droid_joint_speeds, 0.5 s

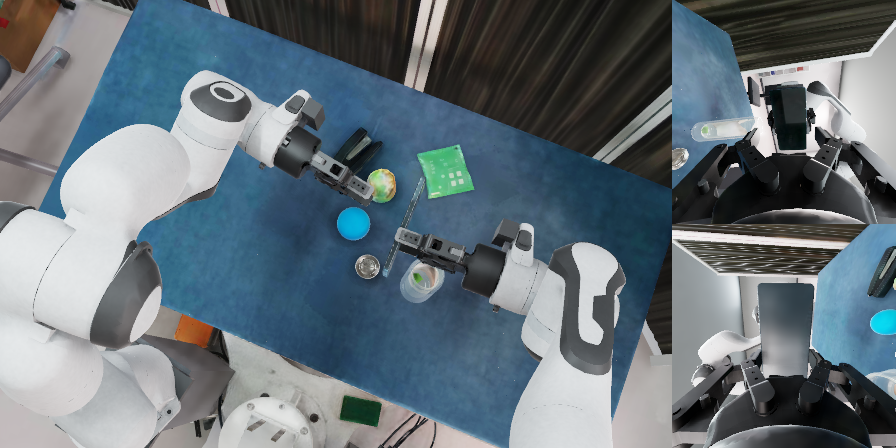R joints -43 14 39 -133 70 91 -99, 441 -39 295, -18 98 -7, 4 -6 -100, 70. L joints -6 12 13 -134 -85 85 17, 473 46 290, -1 -100 -3, -10 -3 100, 85. Camera 218 -64 1473, 16 11 -98, 53 -85 -1

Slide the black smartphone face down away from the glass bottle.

[0.08, 0.06, -0.06, 0.37, -0.34, 0.21, 0.31, 0.65, -0.03, 0.00, -0.02, -0.05, -0.02, 0.11, 0.41, 0.00]
